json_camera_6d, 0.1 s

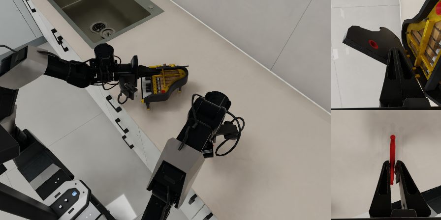R 124 119 751, 14 46 88, 12 87 -47, 6. L -30 -133 786, 98 -4 18, -13 53 84, 0. Camera 750, -1 -52 -85
{"right": {"position": [0.124, 0.119, 0.751], "rotation": [0.983, -0.171, -0.070, 0.119, 0.874, -0.471], "gripper": 0.006}, "left": {"position": [-0.030, -0.133, 0.786], "rotation": [0.125, 0.845, -0.519, -0.130, 0.533, 0.836], "gripper": 0.000}}

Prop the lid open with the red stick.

{"right": {"position": [0.118, 0.100, 0.761], "rotation": [0.971, -0.237, -0.019, 0.213, 0.902, -0.375], "gripper": 0.000}, "left": {"position": [-0.030, -0.133, 0.786], "rotation": [0.126, 0.845, -0.520, -0.128, 0.533, 0.836], "gripper": 0.000}}
